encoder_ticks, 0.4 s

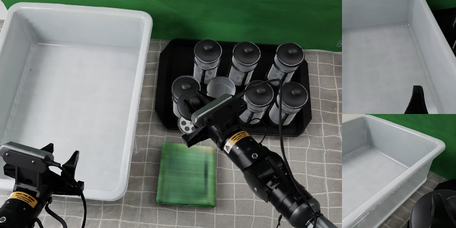R joints 37 87 -64 1 -1 -3, 382 1 280, 75 58 -31, 62 -78 4, 26. L joints -14 40 -47 3 41 -3, 244 250 289, 84 -16 -51, -20 -98 -1, 46. Camera 14 21 1014, 42 3 -91, 8 -100 0
2470,3035,1319,2058,2032,2011,26,1894,2508,1516,2084,2509,2016,46

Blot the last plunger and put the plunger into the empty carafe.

2386,3100,1161,2057,2154,2012,0,1894,2508,1516,2084,2509,2016,47
